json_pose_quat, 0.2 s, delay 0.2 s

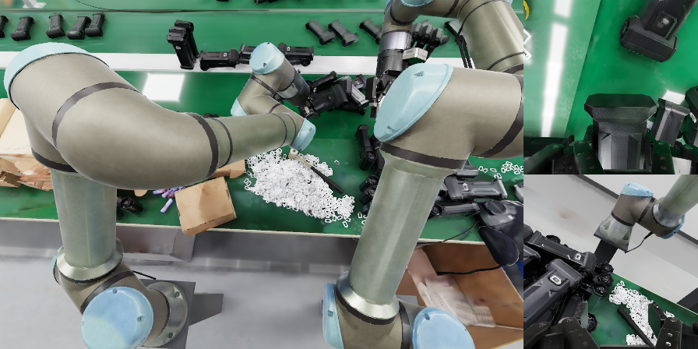R 535 -293 197, -84 8 -53, -19 89 43, 66. L 638 -115 105, 23 -51 -83, 94 32 7, 50. Camera 69 7 766, 43 6 -90, 6 -100 -3
{"right": {"position": [0.535, -0.293, 0.197], "rotation": [0.461, 0.188, -0.855, -0.147], "gripper": 0.066}, "left": {"position": [0.638, -0.115, 0.105], "rotation": [0.258, 0.563, 0.772, -0.145], "gripper": 0.050}}

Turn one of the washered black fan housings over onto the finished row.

{"right": {"position": [0.536, -0.292, 0.197], "rotation": [0.461, 0.188, -0.855, -0.146]}, "left": {"position": [0.654, -0.115, 0.009], "rotation": [0.067, 0.697, 0.711, -0.064], "gripper": 0.011}}
